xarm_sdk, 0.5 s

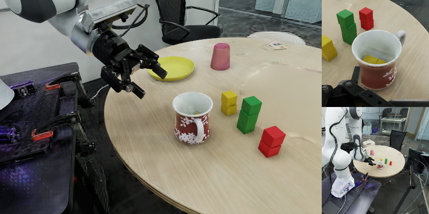R 398 -109 132, 55 -67 -50, -78 -62 -2, 87. Camera 306 -496 375, 20 77 -61, 95 -31 -9
arm.set_servo_cartesian([398.0, -108.6, 132.5, -177.7, -59.7, -53.4])
arm.set_gripper_position(848)

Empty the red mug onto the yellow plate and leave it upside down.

arm.set_servo_cartesian([411.1, -108.7, 101.7, -178.1, -64.5, -45.8])
arm.set_gripper_position(850)
